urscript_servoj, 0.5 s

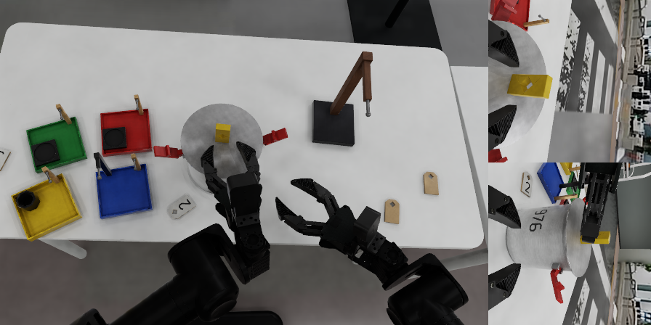R joints 18 -48 20 -103 -30 -6 22, 425 -149 119, 65 71 -27, 73 -68 -1, 47. L joints -10 6 -54 -101 32 17 72, 502 -14 184, 93 17 -32, 18 -98 0, 47. Camera 168 21 962, 36 -9 -93, -2 -100 8
servoj([0.3166, -0.8320, 0.3450, -1.8046, -0.5304, -0.1107, 0.3823]) # right
rq_move(112) # right
servoj([-0.1699, 0.1009, -0.9450, -1.7671, 0.5526, 0.2940, 1.2595]) # left
rq_move(112) # left

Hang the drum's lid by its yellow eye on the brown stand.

servoj([0.2914, -0.8326, 0.3575, -1.7344, -0.5195, -0.1794, 0.4671]) # right
rq_move(108) # right
servoj([-0.1904, 0.1132, -0.9644, -1.7631, 0.5657, 0.2826, 1.2710]) # left
rq_move(109) # left
